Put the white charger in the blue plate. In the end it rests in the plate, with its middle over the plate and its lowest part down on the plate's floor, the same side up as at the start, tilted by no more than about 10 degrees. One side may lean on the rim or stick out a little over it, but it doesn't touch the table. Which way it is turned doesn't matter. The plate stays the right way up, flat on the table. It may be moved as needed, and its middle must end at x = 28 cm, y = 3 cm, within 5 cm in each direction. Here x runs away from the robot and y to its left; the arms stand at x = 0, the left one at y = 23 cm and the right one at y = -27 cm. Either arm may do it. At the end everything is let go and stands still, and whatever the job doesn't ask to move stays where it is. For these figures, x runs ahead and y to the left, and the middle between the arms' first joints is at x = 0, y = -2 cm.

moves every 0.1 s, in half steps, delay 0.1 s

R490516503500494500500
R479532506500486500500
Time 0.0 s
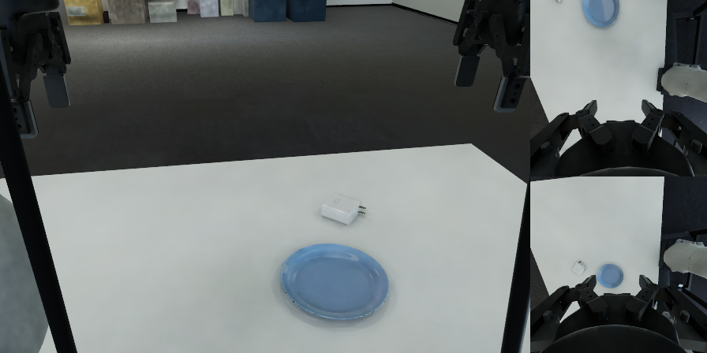C529 R564543368498600500507500400085e572457250 L440545357499600497505497400085e447458241

R457566514500478500500
R438598519500472498500
R422626521498470498500
R412644525496468498500
R407650526496466500500
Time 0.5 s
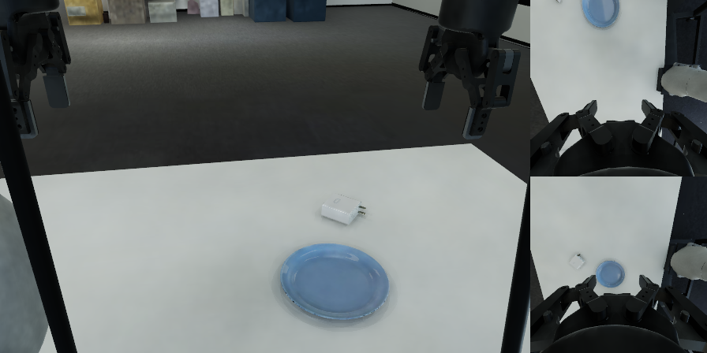C529 R555554371499600501520501402085e573455258 L440545357499600497505497400085e447458241

R405652528496466502500
R407652528496466502500
R407652528496466502500
R414656525496468502500
R418660525494468501500
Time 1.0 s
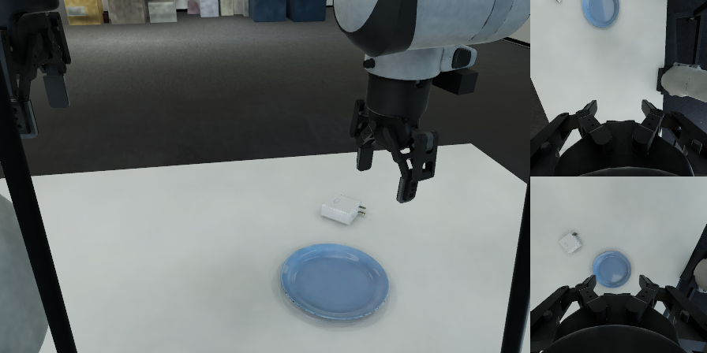C529 R539579376500600502541502409085e568450282 L440545357499600497505497400085e447458241

R434652524494470501500
R448646524496470500500
R466620521496470500500
R479596516498472498500
R487560513498480500500
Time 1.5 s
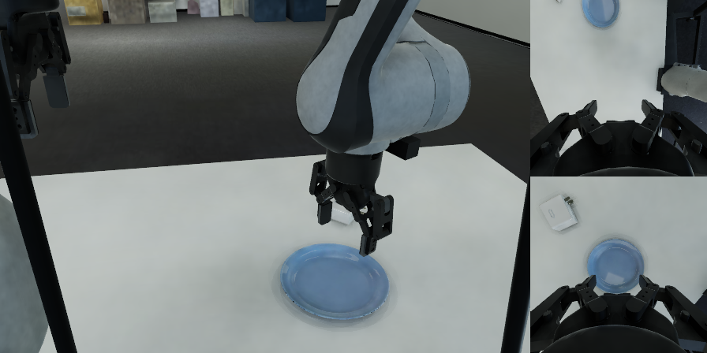C529 R530603378500600500557500417085e560453307 L440545357499600497505497400085e447458241

R491534511500486500500
R493516509500492500500
R495508508
R497508506
R498510504
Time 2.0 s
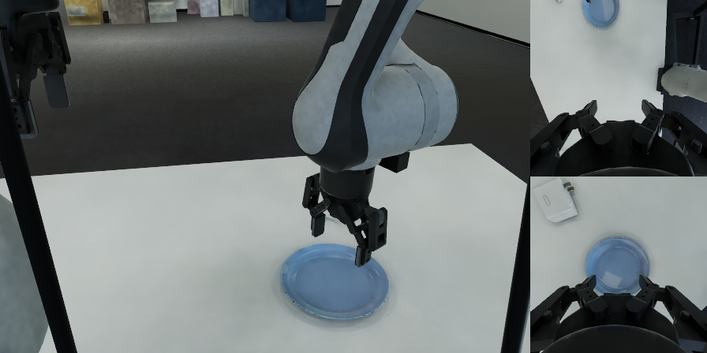C529 R529608379500600500561500421085e558456314 L440545357499600497505497400085e447458241

R498510502
R498508502
R500506502
hold
hold
